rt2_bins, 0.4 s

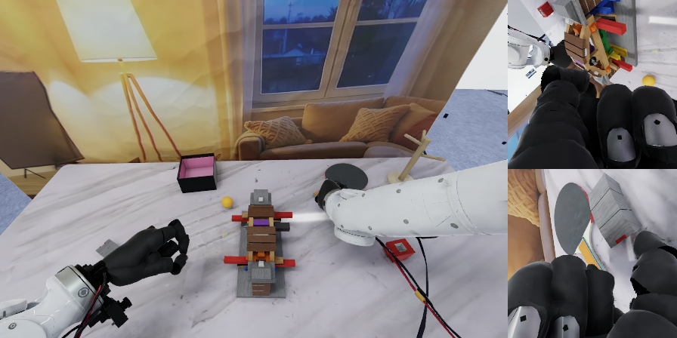R 590 -270 73, 28 -71 -64, -93 -36 -2, 54, tips -69 -99 192, -58 -167 207, -50 -116 104, -25 -109 113, -14 -106 107. L 360 126 213, 12 -93 -35, 97 19 -16, 0, tips -9 133 200, -4 126 193, -23 116 122, -2 109 119, 11 106 112. Camera 164 -9 619, 72 1 -69, 0 -100 -2

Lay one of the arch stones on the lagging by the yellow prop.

0 133 122 124 121 127 130 101 128 128 128 128 128 128 128 128 128 128 128 128 128 128 128 128 128 128 128 128 128 255 128 128 128 128 128 128 128 128 128 128 128 128 128 128 128
